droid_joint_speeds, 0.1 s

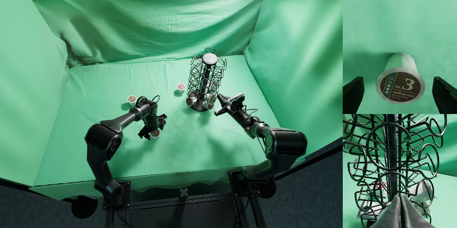R joints -8 88 -22 -41 -60 17, 362 -218 178, 88 45 -16, 45 -89 0, 0. L joints -34 104 -67 -3 60 -72, 259 106 51, -10 -4 -99, 63 -78 -3, 74. Camera -163 46 991, 48 -3 -87, -8 -100 -1

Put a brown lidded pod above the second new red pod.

[0.00, 0.00, 0.00, 0.00, 0.00, 0.00, 1.00, 0.00, 0.00, 0.00, 0.00, 0.00, 0.00, 0.31]
